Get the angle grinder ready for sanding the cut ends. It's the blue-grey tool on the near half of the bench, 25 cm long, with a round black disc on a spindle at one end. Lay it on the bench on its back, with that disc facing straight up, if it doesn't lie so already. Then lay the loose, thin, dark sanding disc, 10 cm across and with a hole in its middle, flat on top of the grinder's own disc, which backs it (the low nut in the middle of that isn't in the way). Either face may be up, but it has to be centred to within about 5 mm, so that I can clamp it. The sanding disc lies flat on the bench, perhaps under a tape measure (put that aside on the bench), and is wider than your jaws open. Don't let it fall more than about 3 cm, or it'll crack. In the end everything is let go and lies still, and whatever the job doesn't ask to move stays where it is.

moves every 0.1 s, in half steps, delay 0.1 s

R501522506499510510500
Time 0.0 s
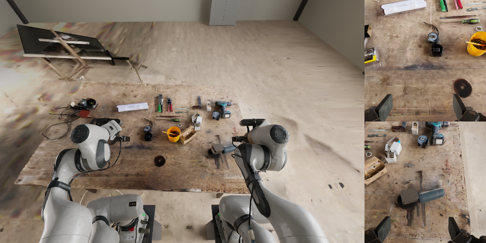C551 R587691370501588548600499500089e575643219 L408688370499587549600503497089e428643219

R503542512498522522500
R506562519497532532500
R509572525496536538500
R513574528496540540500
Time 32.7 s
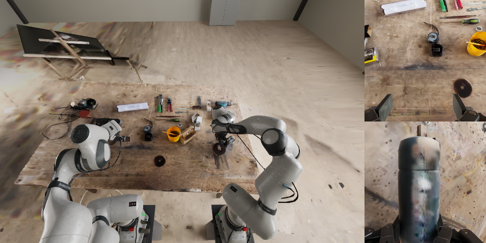C551 R584776406525590463550456426056e613654338 L408688370499587549600503497089e428643219

R502524502
R502526504
R503528506
R503530508
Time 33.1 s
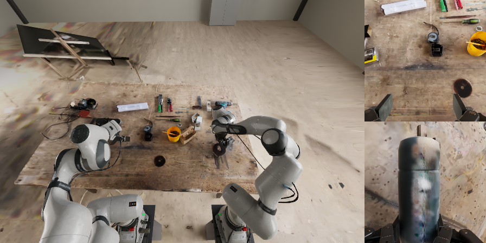C551 R583777405524590463551456426056e614654338 L408688370499587549600503497089e428643219

R501532508
R501532508
R499528508
R499524510
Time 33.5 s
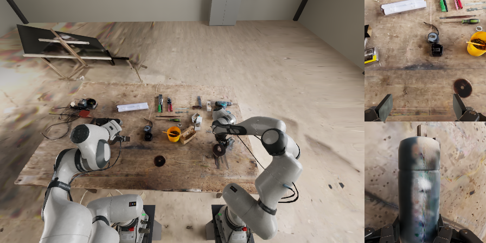C551 R584779405524590463551456426056e614655339 L408688370499587549600503497089e428643219

R499520510
R499518510
R499516510
R499516510
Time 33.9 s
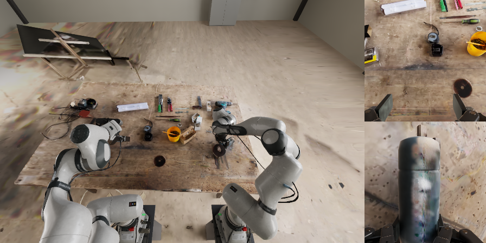C551 R584780405524590463551456426056e614655339 L408688370499587549600503497089e428643219

R499516510
R497512508
R497506508
R499502506
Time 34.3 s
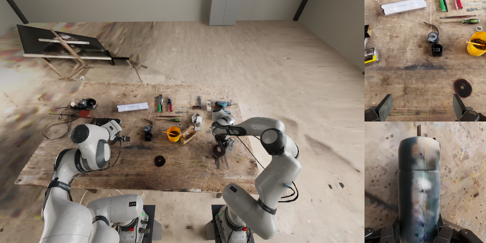C551 R584782405525590464552456426056e614656340 L408688370499587549600503497089e428643219

R500500504
hold
hold
hold
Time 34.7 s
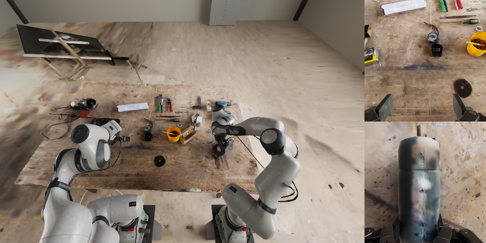C551 R584782406524590464551457426056e614657340 L408688370499587549600503497089e428643219

hold
R500500498500500500523 L511524507496508502500
R500500498500500500523 L522546516491516505500
R500500498500500500523 L535570526487526507489
R501504494498500500515 L545588533485532508489
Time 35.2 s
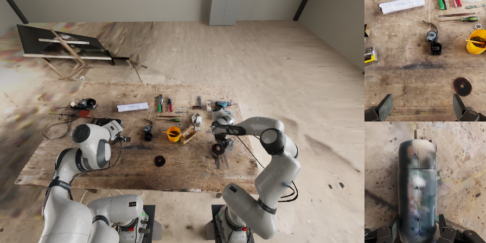C551 R583781407524590465551457425063e614657340 L409689370500588548600503495089e427642220

R502514486498500502506 L545590535485534508491
R495500487 L542592537483534510494
R493480491 L540590537483536510493
R492464495 L536586536485534510494
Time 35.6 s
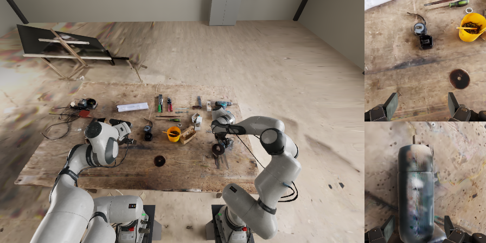C551 R584779408526590465550456425078e613655340 L416703374504592540598505479074e422634228

R490442497497498506500 L536588538485534510493
R490428497497496508500 L538588538485534510494
R490424497497494508500 L536584536485534510495
R495430491495484513500 L536584538485536510494
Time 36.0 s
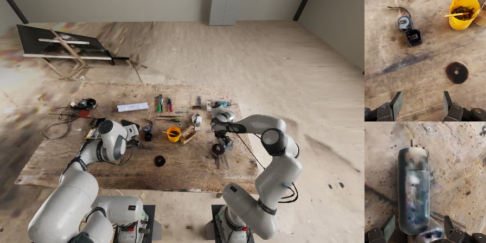C551 R583771408526590465550456425078e613653338 L422715378505595532593507464065e419625241

R498438486492474519500 L536584542483536510493
R498448480491470523500 L534580542485534508495
R499458474491466525505 L533584544483534508493
R499464470491464525505 L533586544483536510493
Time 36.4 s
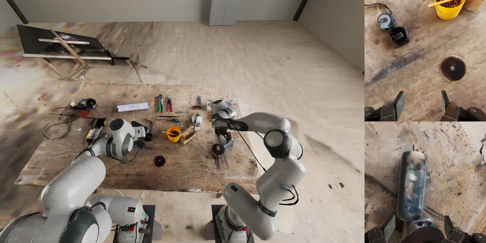C551 R583762409525591466560458432079e613648334 L428727381506597523586507449057e417618256

R499468468491464525500 L531584544483534510495
R497470468491464525500 L533586544485534510493
R497468468491462525500 L533588546485536510493
R497470470491464523500 L533586544485534508493
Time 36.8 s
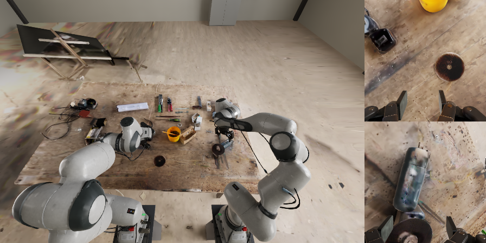C551 R583756407522592468574463444084e616646330 L434738385505599514577505436047e419615273

R497468470491464523500 L531588544485534508493
R497468470491464523500 L532592542485532508493
R497468472491464525500e526494465 L530594541487532509495
R497468472491464525500e528496465 L526598537489528507479
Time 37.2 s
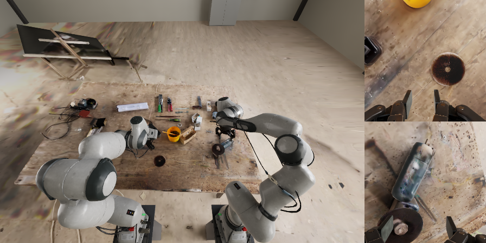C551 R583752405520593468584467456084e618644326 L439749389503600507568503426037e422615289

R497468472491462525500 L521602532491524507479
R493470473491464527500 L515602526491520505479
R491468473491460529500 L510598521496516504472
R491470473491460531500 L504588517498512502481
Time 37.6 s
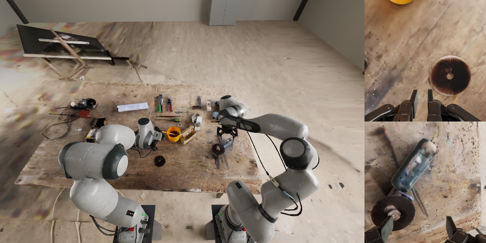C551 R585745402518593468593474475084e621643321 L443765393501600501559500419017e427619307

R488474477493464529500 L503570512500508502484
R488474477493466529505 L501544510500506500492
R486476476493466531505 L501520508
R486478476493468529500 L501504508
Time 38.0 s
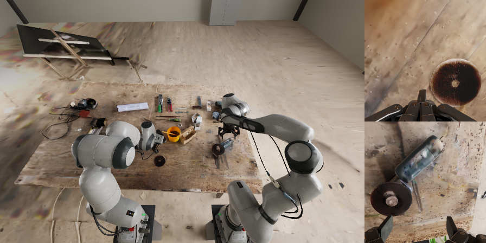C551 R585740399516594468598481492087e623642318 L443775394500600499557500418000e429623316

R486486482493476525500 L501498506
R486490484495478524500 L500496504
R486490484495480524500
R486488484495478524500
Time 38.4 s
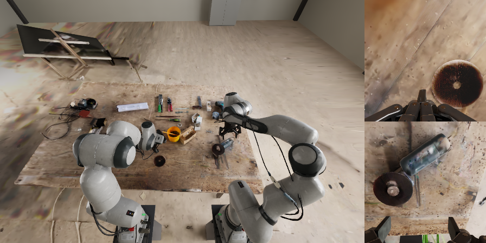C551 R586737398513594468599487504089e625643315 L443775394500600500556500417000e429623317

R486486484495478524500
R486486484495480524500
R485490486496484522500
R487496489496488518500
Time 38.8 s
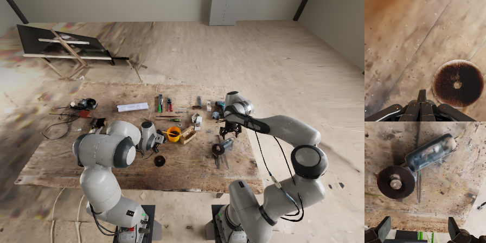C551 R586734396511594467599493513089e627643314 L443775395500600500555500417000e429623317

R487500491496492516500
R487502493497494514500
R487502495498496514500
R487502495498496514500
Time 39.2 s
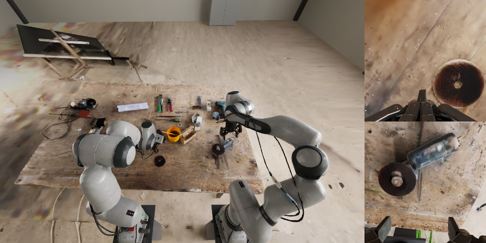C551 R585734396510594466599495516089e628644314 L443775395500600500555500417000e429623317

R488502497499498512500
R492502497499498508500
R494502499
R496502502
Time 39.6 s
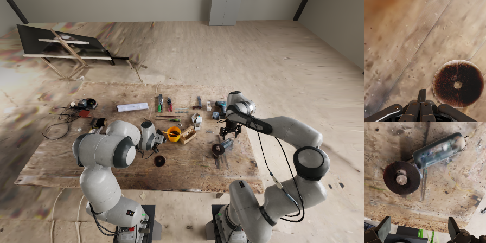C551 R584734395506594466599500517089e629645313 L443775395500600500555500417000e429623317

hold
hold
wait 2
L498516498
L494532497
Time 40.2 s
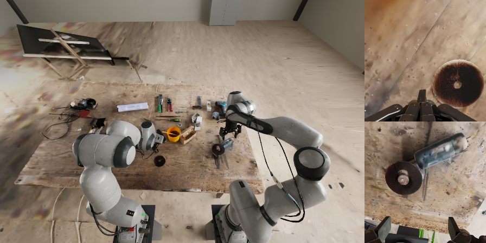C551 R584734395505594466598501517089e630646313 L443775395500600500555500417000e429623317

L492546497
L492554499
L494554503
L497550506
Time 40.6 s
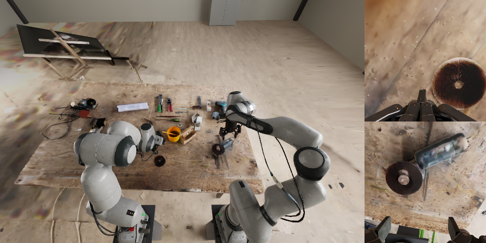C551 R583734395505594466598501518089e630646313 L442779393501600501556500417000e429624319

L499542508
R504500500 L501532508
R504500500 L501528510
R504500500 L503528512
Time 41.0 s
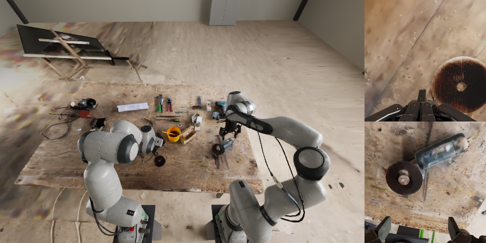C551 R583734395506594466598501518089e630646314 L442783393500600501556500417000e430626322

L503526512
L503526512
L503524512
L503524512
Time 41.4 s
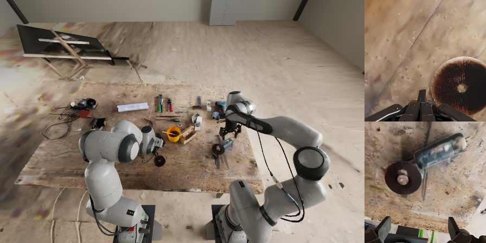C551 R584734395506594466598500518089e629645313 L442785393500600501556500417000e430627323

L502524514
L502524514
L502522514
L502518514
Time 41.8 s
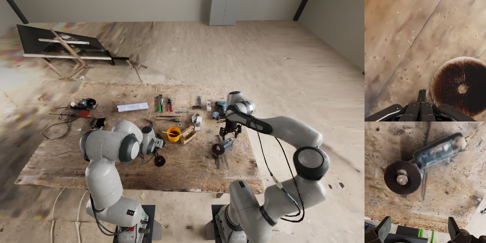C551 R584734395506594466598500517089e629645313 L442786392500600501556500417000e430627324

L502516514
L502516514
L503514512
L501512508
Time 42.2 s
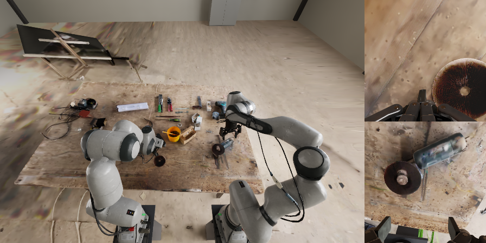C551 R584734395506594466598500517089e629645313 L442787393500600501555500417000e431628325

L500508504
hold
hold
L500502496
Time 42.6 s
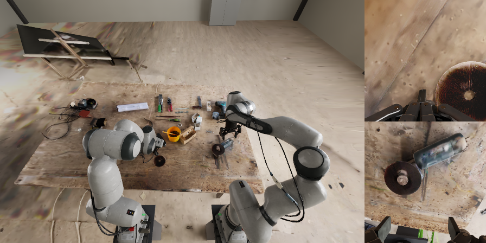C551 R584734395506594466598500517089e629645313 L442788395500600501555500417000e431629327

L500502496
L500502496
L500502496
L500502496
L500502496
L500502496
L500502496
L503500492498498502500
L505498488
L508496483
L510496479
L515496473
L520496468
L522494460
L525494454
L528492449
L528490445
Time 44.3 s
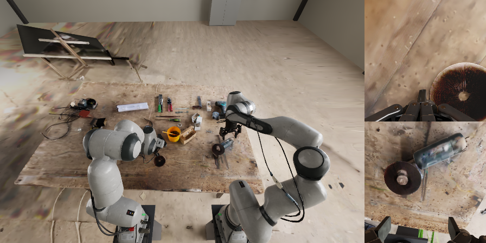C551 R584734395506594466598500517089e629645313 L444788393500600500555500416000e432629326

L530490443
L528490443
L528490443
L528490445
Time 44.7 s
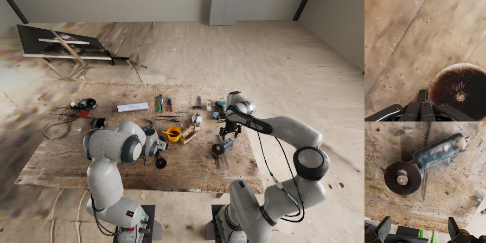C551 R584734395506594466598500517089e629645313 L447788388500600499555499416000e433628324

L526490444
L526490446
L526490446
L526490446
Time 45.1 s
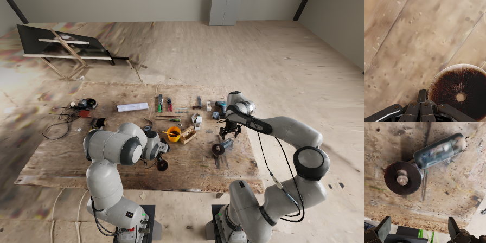C551 R584734395506594466598500517089e629645313 L451788383500600499555499416000e434627322

L528490447
L528490447
L500500500500500500500
hold
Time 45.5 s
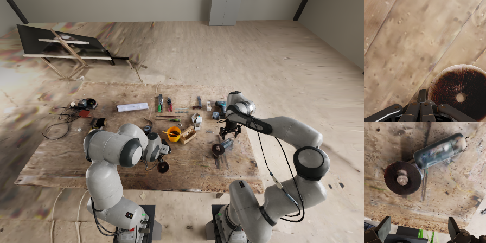C551 R584734395506594466598500517089e629645313 L453788380500600499555499416000e435626321

L495500506
L495500506
L496498500500498500500
L495496491502496500500
L498494484502494500500
L499492476504492500500
L506492466504492500500
L512490459502494502500
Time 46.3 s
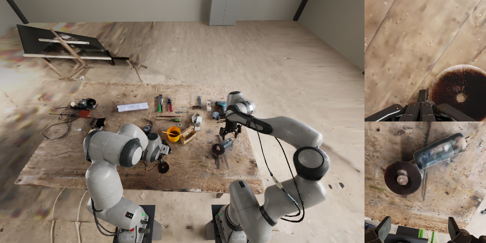C551 R584734395506594466598500517089e629645313 L453788380501600499555499417000e435626321

L518490450
L524488444
L527488441
L526488442
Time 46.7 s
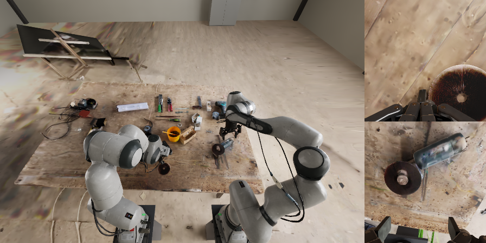C551 R584734395506594466598500517089e629645313 L455788376501600499556499417000e435625319

L524488442
L524488444
L524488446
L526488446
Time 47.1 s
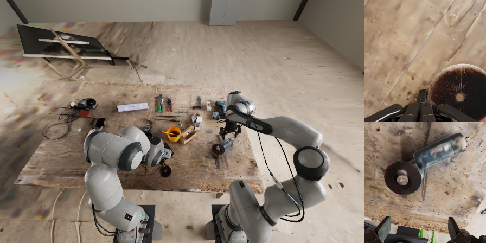C551 R584734395506594466598500517089e629645313 L458788371500600499556499417000e437624317

L528488447
L528488447
L528488447
L528488447
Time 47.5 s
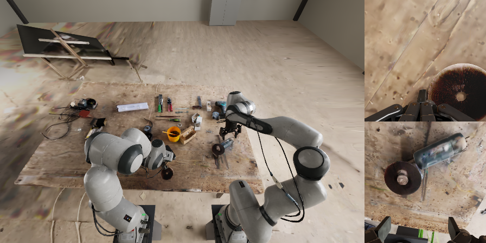C551 R584734395506594466598500517089e629645313 L461788366500600498556499417000e438624315

L528490447
L528488447
L528488447
L528488447
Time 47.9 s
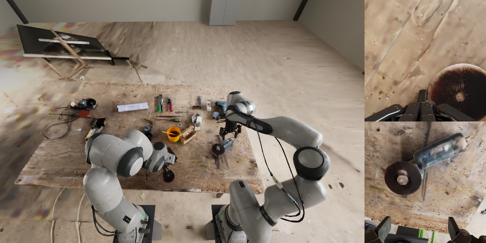C551 R584734395506594466598500517089e629645313 L464788362500600498557499418000e439623313

L530488449
L530488449
L530490449
L528490449
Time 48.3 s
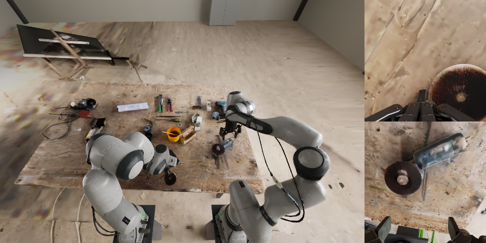C551 R584734395506594466598500517089e629645313 L467788357500600498556499417000e440622312

L500500500500500500500
hold
L491500513
L491500511
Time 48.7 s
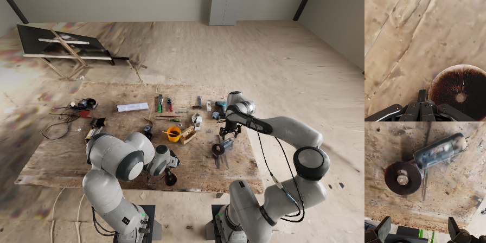C551 R584734395506594466598500517089e629645313 L468788356500600498556499417000e440622311

L488500517
L488500517
L491500513
L495500508
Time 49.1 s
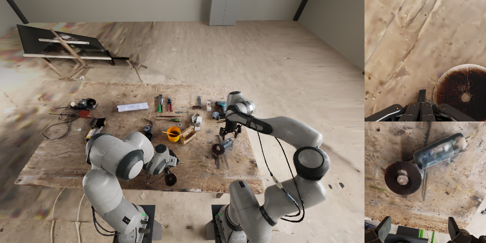C551 R584734395506594466598500517089e629645313 L467788358500600498556499417000e440623312

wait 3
L500498496500498500500
L499496490502496500500
L500494484502494500500
L500492478504492500500
L505490468504492500500
L510490461504492500500
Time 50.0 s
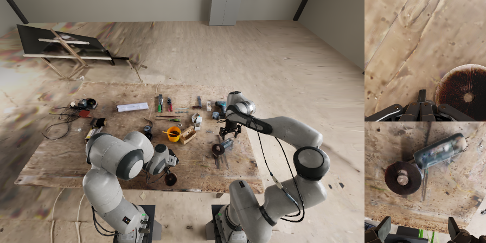C551 R584734395506594466598500517089e629645313 L466788358500600499557499418000e440623312

L517488454504494500500
L522488448
L524488446
L524488446
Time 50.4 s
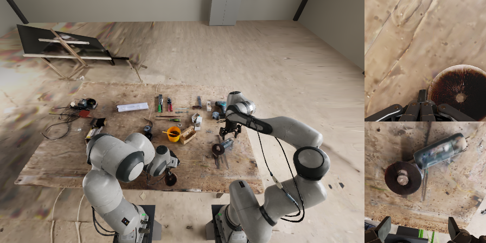C551 R584734395506594466598500517089e629645313 L468788355499600499558499419000e441622311

L500500500500500500500
hold
L491500513
L491500511
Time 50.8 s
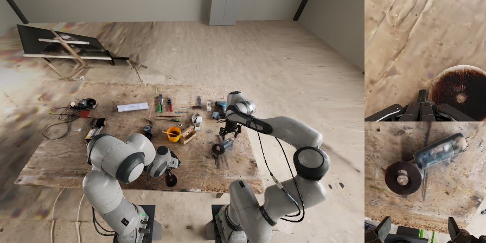C551 R584734395506594466598500517089e629645313 L469788355499600499558499419000e441622310

L493500507
hold
hold
hold
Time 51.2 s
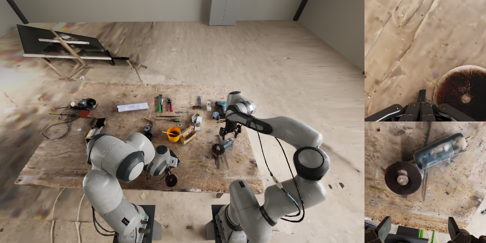C551 R584734395506594466598500517089e629645313 L468788356499600499558499419000e441622311

hold
L501498492
L502496486500498500500
L502492478
L503490472502496498500
L508488465
L513488455
L520486448
L526486442
L531486441
L531486441
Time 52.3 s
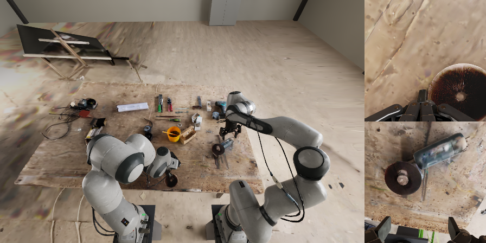C551 R584734395506594466598500517089e629645313 L470788353499600498558499419000e441622310

L530486443504496498500
L530486445504496498500
L530486447504496498500
L500500500500500500500
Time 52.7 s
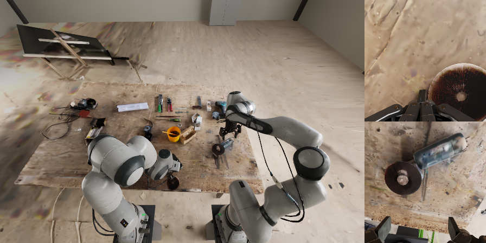C551 R584734395506594466598500517089e629645313 L472788349499600498558499419000e442622308

hold
L493500507
L493498505
L496498504
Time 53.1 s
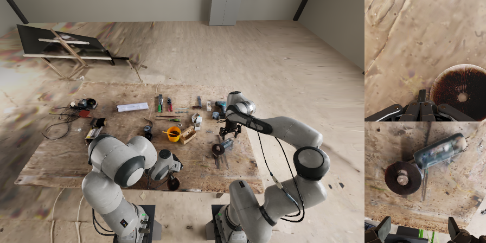C551 R584734395506594466598500517089e629645313 L473788348499600498558499419000e442622308

L496498502
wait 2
L499496494500498500500
L499494488502494500500
L500490482502492498500
L501488476502490498500
L503486470504490498500
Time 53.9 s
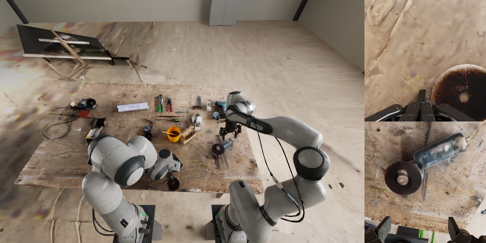C551 R584734395506594466598500517089e629645313 L473788349499600498558499419000e442622308

L506484462504488498500
L513484457504490498500
L519482454504494498500
L523482454504496496500
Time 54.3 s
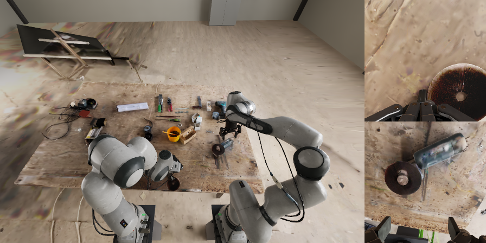C551 R584734395506594466598500517089e629645313 L473788347499600498561499421000e443621307

L525482454504496496500
L527482455504496496500
L529482455506496497500
L524482462506496497500
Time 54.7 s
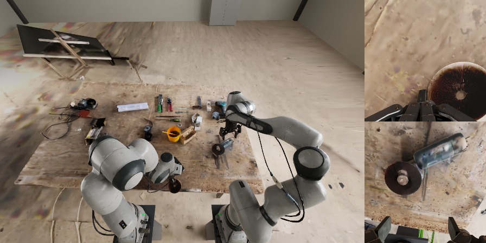C551 R584734395506594466598500517089e629645313 L476788342498600498561499421000e443621305

L519482472506496497500
L507462487506496497500
L498444500506496497500
L494414503506496497517
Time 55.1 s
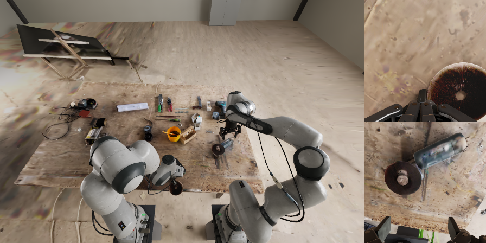C551 R584734395506594466598500517089e629645313 L478787340498600498561499421000e443620303

L492388503504496496517
L492376501504498496530
L490372499507498495520
L488402495507500495512
